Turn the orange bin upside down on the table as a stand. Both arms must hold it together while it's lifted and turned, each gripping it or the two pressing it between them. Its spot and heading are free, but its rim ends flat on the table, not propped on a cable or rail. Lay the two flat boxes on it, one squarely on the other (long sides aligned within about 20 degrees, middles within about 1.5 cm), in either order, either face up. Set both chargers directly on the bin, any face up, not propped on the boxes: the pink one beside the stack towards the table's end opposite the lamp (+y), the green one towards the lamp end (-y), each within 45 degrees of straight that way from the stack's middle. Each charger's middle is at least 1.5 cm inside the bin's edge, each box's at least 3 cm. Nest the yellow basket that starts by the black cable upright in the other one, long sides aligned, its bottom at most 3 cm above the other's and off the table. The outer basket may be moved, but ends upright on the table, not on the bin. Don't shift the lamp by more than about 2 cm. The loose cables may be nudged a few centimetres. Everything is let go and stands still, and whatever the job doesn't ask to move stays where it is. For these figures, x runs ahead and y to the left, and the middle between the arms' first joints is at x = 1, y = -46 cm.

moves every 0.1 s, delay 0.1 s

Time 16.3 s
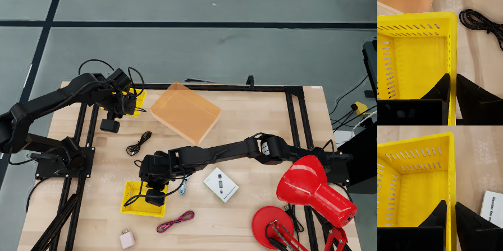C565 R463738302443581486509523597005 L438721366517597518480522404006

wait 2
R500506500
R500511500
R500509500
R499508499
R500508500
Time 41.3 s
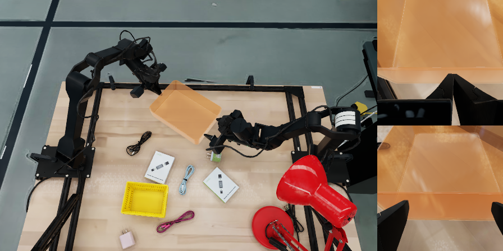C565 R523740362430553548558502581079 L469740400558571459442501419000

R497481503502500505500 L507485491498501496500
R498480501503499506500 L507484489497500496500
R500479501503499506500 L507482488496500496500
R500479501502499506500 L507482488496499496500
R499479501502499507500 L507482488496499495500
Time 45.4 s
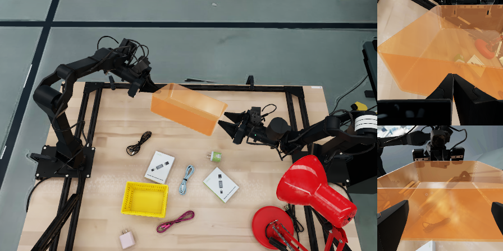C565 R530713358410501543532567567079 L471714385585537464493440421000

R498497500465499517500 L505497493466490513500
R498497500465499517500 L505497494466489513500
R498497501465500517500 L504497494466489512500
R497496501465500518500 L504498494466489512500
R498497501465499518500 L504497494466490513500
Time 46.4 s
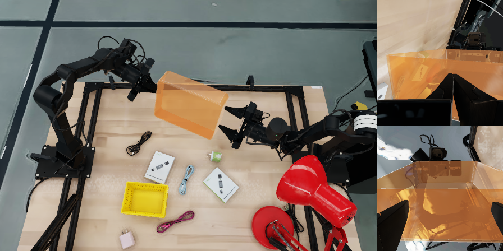C565 R529714358410500544476583450079 L472712385585537463550421537000

R498496500465500518500 L504497494466489513500
R498496501468500516500 L503498494469490512500
R498496501470500515500 L504499494472492510500
R498498503476499511500 L503501493477492509500
R498500504481498507500 L501503492482492508500
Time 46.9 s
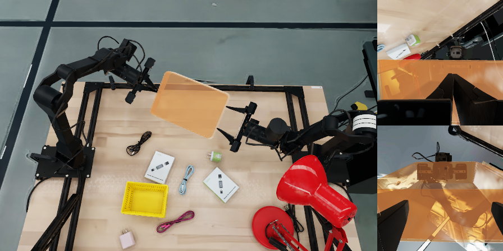C565 R529715357411502545459538417079 L472712385586537463550462578000

R499502508485497502500 L500505491488492508500
R498503509486496500500 L499507490491492508500
R498503510489495498500 L499506490493491507500
R498503509491494497500 L498506490494492506500
R498503510492494496500 L499505490496492505500
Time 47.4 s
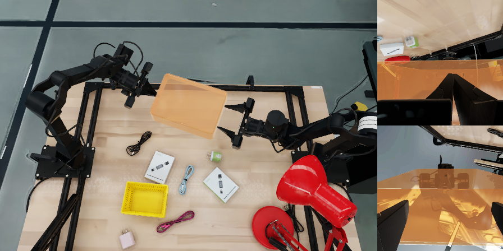C565 R530718360408512538465520408079 L470716383586544472539480590000

R498504510493494495500 L499506490496493505500
R498503509494493495500 L499506490497493505500
R497503510495493495500 L499505490497493505500
R497503510495493494500 L499505491498492505500
R497504510496493494500 L500505491498492504500
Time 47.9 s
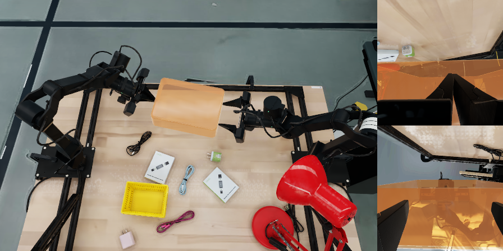C565 R530722365407526525477510403079 L468720380584552483526489596000

R497505509497493494500 L500505491498493504500
R496505509497493494500 L500505492498493504500
R496505509498493493500 L500505492498493504500
R496505509498493493500 L500506492499493503500
R496505508499493494500 L501506492499494503500
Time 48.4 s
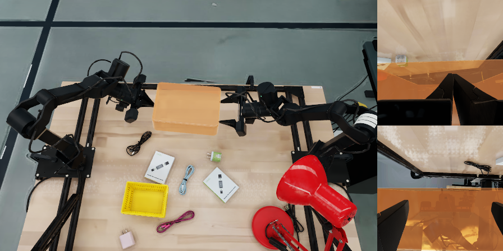C565 R530727370409541511490505401079 L466724376579561495511494599000

R495505508499493495500 L502505493499494503500
R495507509499492494500 L502505494499493503500
R494508509499492493500 L502506493499493503500
R495504507500494496500 L502503495499495501500
R495505505500495497500 L503504496499496501500
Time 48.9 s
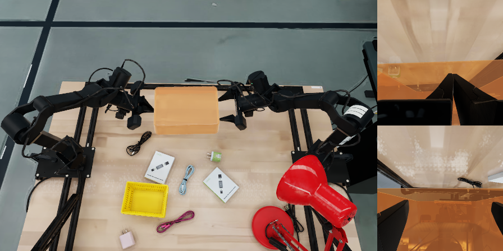C565 R529731374414551501501503400079 L465729373575566503499496600000

R494507505500494496500 L504506495499496501500
R494509506501493495500 L504508494500495501500
R493509506501493495500 L504508495500495501500
R494508505501494496500 L504505496500495501500
R494508503501495498500 L504506497499497501500
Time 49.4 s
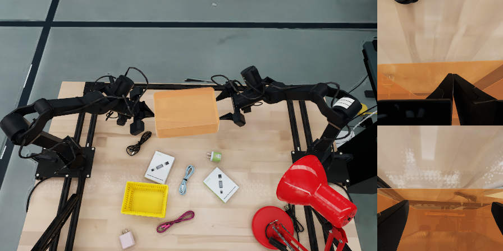C565 R528737378419559493510502400079 L465734371570571509490497599000

R494510502501496498500 L505508499500498500500
R494511502500497498500 L505509500
R494510501500497498500 L505509499500499500500
R495507500 L505505499
R495506500 L506504500
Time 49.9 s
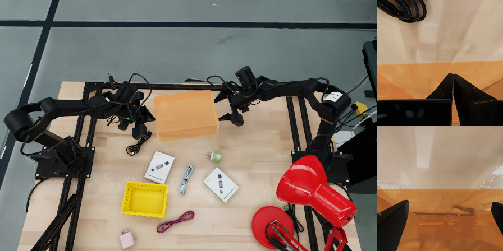C565 R528745379424564489514500401079 L465741370567574511485498599000

R495506499501498501500 L505506501
R495504498 L506502501
R495503498 L505501501
R495504498 L505502501
R495504498 L506502501
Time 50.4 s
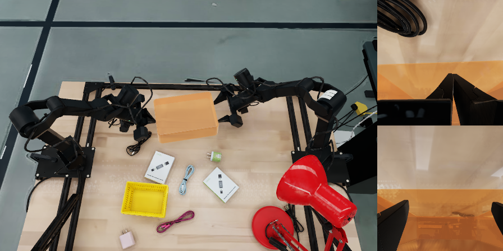C565 R528749380424565489514501401079 L465746370566574511485498599000

R495504499 L506501501
R495501498 L506499501
R497499498501499501500 L504498500501500499500
R498498499500500501500 L502497499
R498498499 L501497500500501499500
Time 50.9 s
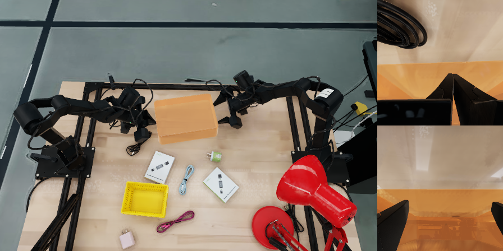C565 R528751380424565490515501401079 L465748370566574512485498599000

R499498500500500500500 L501498500
R500499500 L501499499500500500500
R501500500 L499500499
R501500500500500500500 L499501499500500500500
R502501501 L497502499499500501500
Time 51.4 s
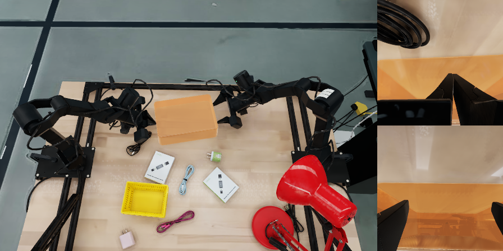C565 R528751380424564490515501401079 L465748370566574511486498599000

R502502501499501499500 L497503499
R502501501 L497503499
R502500500 L497501499
R504500500 L496499499
R505500501 L495499499
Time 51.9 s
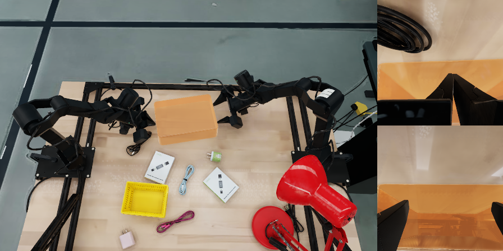C565 R529751380424564490514501401079 L464749369566574510486499599000

R505500500 L494499499
R503500500 L497500499
hold
hold
hold
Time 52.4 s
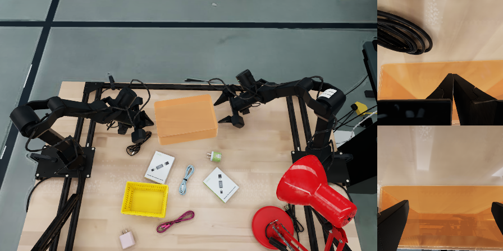C565 R530751380424564490514500401079 L463748369566574510486499599000

hold
R501494500 L498495500
R503489500 L496490500
R503485500 L495487500
R502486501 L496489500
R502486500500500500460 L496489499500500500540
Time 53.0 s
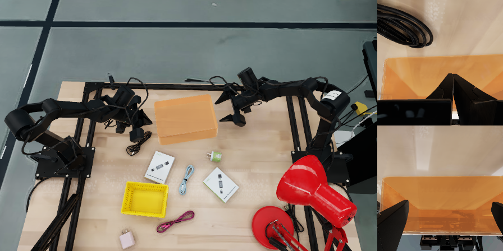C565 R531746380424565490514500401079 L461745369566575510485499599000

R502486500500500500460 L496488499500500500540
R502485501500500500460 L496487499500499500540
R502485501500500500460 L496487499500499500520
R503485500500500500464 L496487499500500500507
R503484501500500500480 L495488500
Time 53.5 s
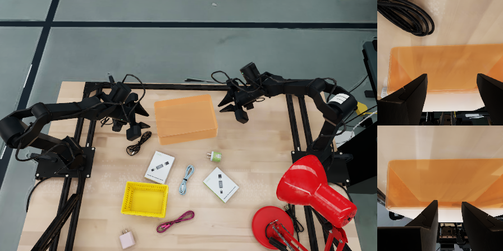C565 R532739380425565489514500401002 L459739368565575511485500599049

R502489501 L497491500
R501491501 L499496500503503500500
R501492500 L500498500506506501500
R501491500 L500499499507507501500
R501492500 L500499499506506501500
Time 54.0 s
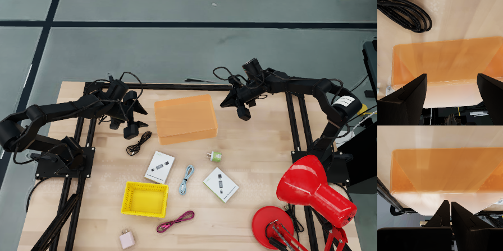C565 R533734380425565489514499401000 L458737368566575510490495599049

R501492501 L500500500505505501500
R501494500 L500500500504505501500
R500494500 L500500500504504501500
R500495500 L500499500504504501500
R500495500 L500500500504504501500
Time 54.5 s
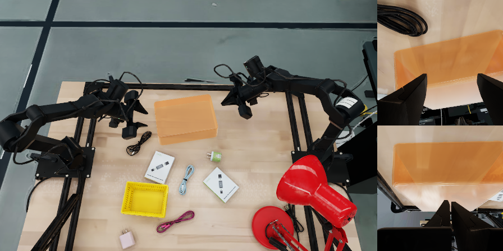C565 R534731380425565489514500401000 L458736368565575510499487599049

R501495501 L500500500504504500500
R501494501 L500500500503504500500
R501495500 L500500500504504501500
R500494500 L501499500504504501500
R500495500 L501499500504504501500
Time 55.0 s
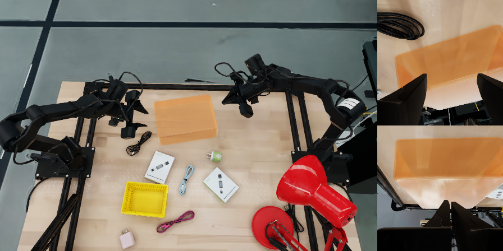C565 R534729381425565489514499401000 L458736368565575510507480598049

R500494500 L500500501503504500500
R501495500 L500500500504504500500
R501496501 L500500500503502501500
R500498500516487503500 L500500500515516503500
R500499500532474506500 L499500500528530505500
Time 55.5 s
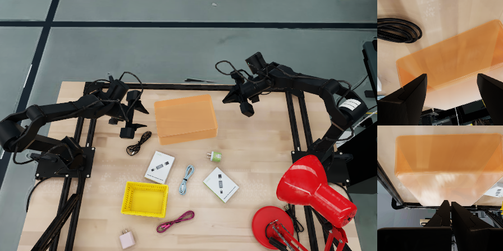C565 R535727381424565489518505402000 L458736368565575510517472594049

R500500500540467507500 L500500500535538507500
R500501500539467507500 L500500500535537507500
R499500500539467507500 L501499500535537506500
R499500501539467507500 L500500500535537507500
R500500501539468506500 L500500500535537507500
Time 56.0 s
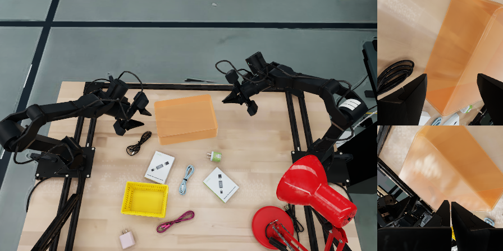C565 R535727381423563487561564453000 L458737367565575510569435532049

R500500501539468506500 L500500500535537506500
R500500500539468507500 L500500500535537506500
R500499500539468507500 L500500500535537507500
R500500500539467507500 L500500500535537507500
R499500500539467507500 L500499501535537506500
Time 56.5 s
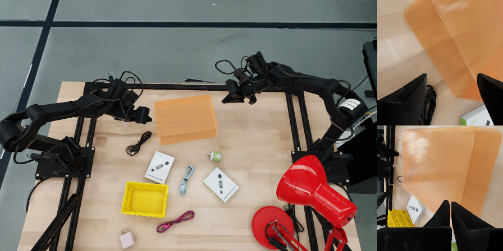C565 R535727381424564486555574539000 L457737367565576510568449447049

R500500500539468507500 L500499500534537506500
R500500500539468507500 L500500500535537507500
R500500500523481504500 L500500500521522504500
R500500500507494501500 L500499501507507501500
hold
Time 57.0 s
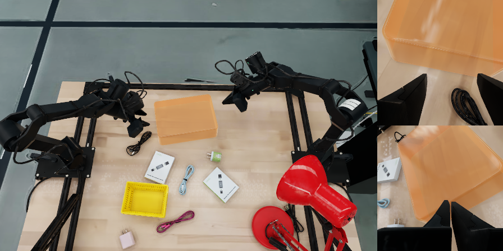C565 R534727381425564485522546586000 L457738367565576510534484407049

hold
hold
hold
L502501490501504500500
L505504466504516500500
L505509439507529500500
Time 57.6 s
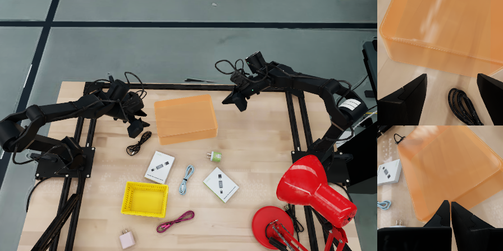C565 R534726381425564485524547585000 L458738362566575507527485405049

L500512422510538499500
L493514420510540498500
L488513432508536497500
L489509456505524498500
L494504482502510499500
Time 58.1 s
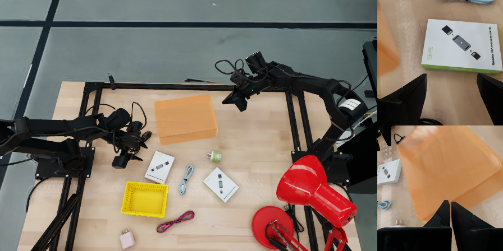C565 R534727381425564485524547585000 L454743330563574476466499406049

L499501497
hold
hold
hold
R497501498501500499500
R489505493502499497500
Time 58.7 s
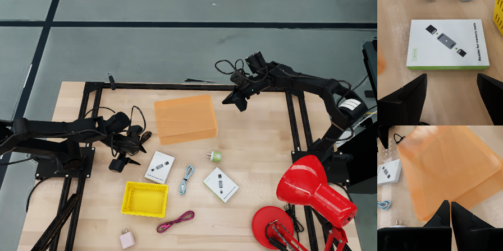C565 R534727381425565485524547585000 L454744329563573476465499406049

R479509487504498494500
R470512480506498492500
R462513474509498492500
R456512466511499492500
R452511459512500493500
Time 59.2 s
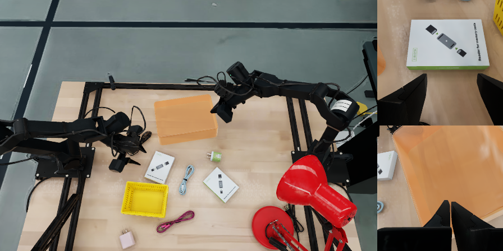C565 R518732370435575491525532591000 L454744329563574476465499406049

R452508451513500496500
R453504444514500499500
R458502438513501501500
R463499435512502504500
R470496435510502506500
